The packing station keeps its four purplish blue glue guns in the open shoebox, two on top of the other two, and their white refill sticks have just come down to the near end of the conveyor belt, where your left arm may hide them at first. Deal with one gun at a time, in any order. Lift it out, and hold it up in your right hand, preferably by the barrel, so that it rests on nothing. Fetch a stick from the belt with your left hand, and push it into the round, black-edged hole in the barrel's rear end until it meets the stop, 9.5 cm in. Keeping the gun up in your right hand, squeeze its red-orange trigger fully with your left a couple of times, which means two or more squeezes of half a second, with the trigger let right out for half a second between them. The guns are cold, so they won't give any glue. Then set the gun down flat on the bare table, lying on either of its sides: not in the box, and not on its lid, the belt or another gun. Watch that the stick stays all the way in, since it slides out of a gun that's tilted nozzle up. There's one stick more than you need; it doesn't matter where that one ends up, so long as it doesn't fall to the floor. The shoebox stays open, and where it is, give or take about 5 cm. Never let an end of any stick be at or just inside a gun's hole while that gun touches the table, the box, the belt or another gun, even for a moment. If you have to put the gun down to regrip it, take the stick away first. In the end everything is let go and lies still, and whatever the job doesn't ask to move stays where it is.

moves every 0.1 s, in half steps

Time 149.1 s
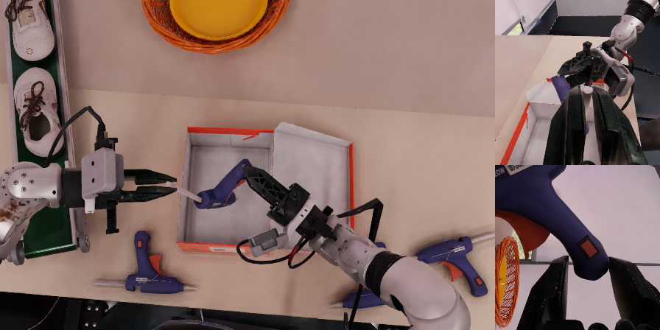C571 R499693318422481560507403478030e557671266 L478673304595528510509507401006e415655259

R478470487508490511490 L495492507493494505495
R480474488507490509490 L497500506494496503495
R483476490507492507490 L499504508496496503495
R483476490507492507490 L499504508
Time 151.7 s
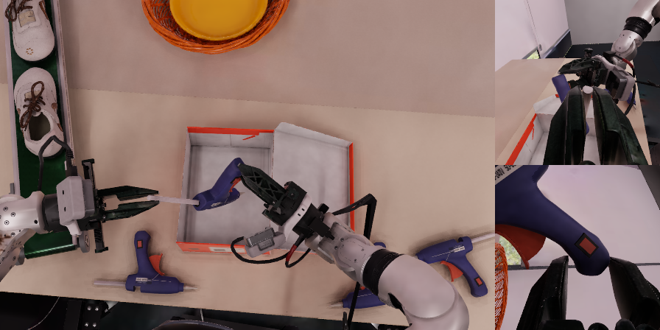C571 R497689317422475557513404474030e557670266 L473675300598508518517514402006e413655254

R491500493 L492498497508494485495
R493502493 L494496497508494485495
R493504495 L492494497508494485495
R493506495 L492494497508496485495
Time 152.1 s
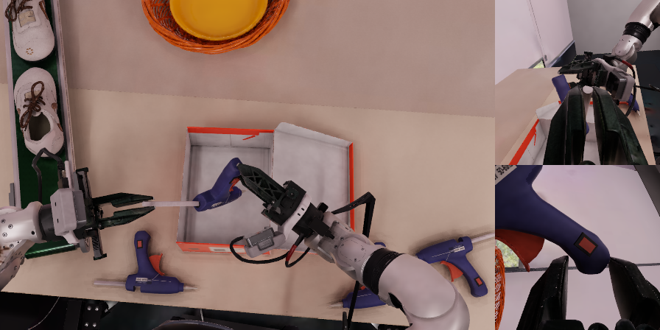C571 R497688317422473556514404474030e557670266 L471676298598500520520516403006e413656254

R493508495 L492494497508496485495
R496508497 L498500502507496489496
R496508497 L505504505505496493496
R496510499 L509508511503496496495
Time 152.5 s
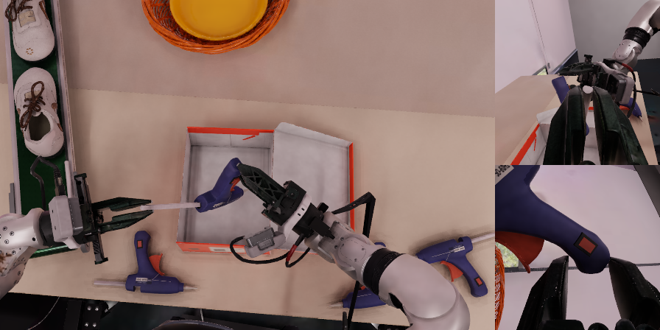C571 R497688317422473556513404474030e557670266 L471677298598494521521518404006e413658255

R494508497 L512512513
R491508493 L514516512
R489508491496496501490 L514518512
R486506488496494503490 L513520510
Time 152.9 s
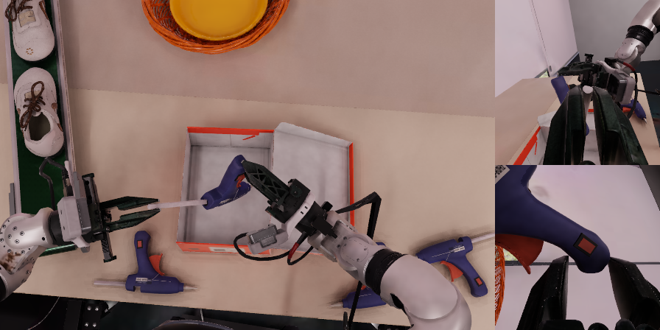C571 R499689318423475559510404473030e557670266 L473679299597492521522519404006e413661257

R482504486496492503490 L513522510
R480502484496490503490 L513522510
R478500483497488504490 L514524512
R475500481497486506490 L514526512
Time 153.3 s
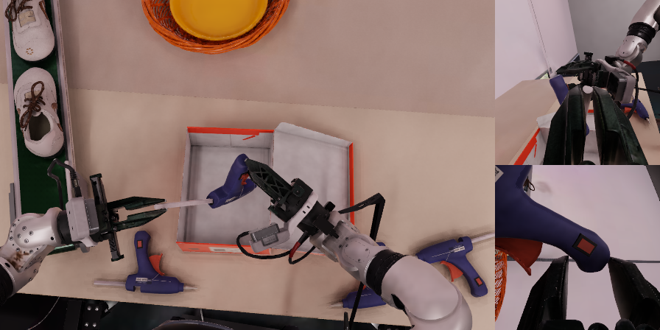C571 R500690319424476561508404472030e557670266 L475681299597491520522520405006e414663259

R473498479497486506490 L514528514494498503495
R471496478497484506490 L514530514495498505496
R469496476497484506490 L514532514493498505496
R466496474497482508490 L514534514493498505496
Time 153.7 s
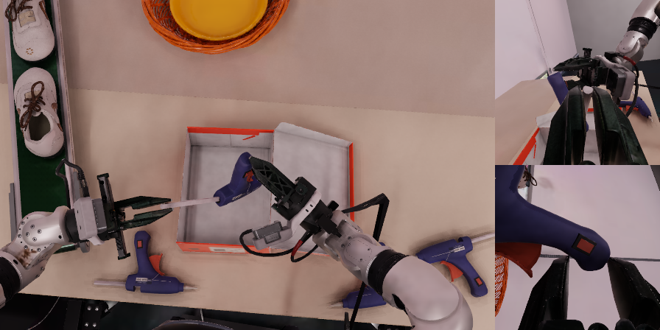C571 R502691321425477563506404472029e558670265 L476684300598491519521522405006e415666261

R462494471495482509490 L514532514491498505496
R460492469495480511490 L514528512491496505496
R455490468497478510490 L514526512491496505495
R453490466497476510490 L514528514493496505495
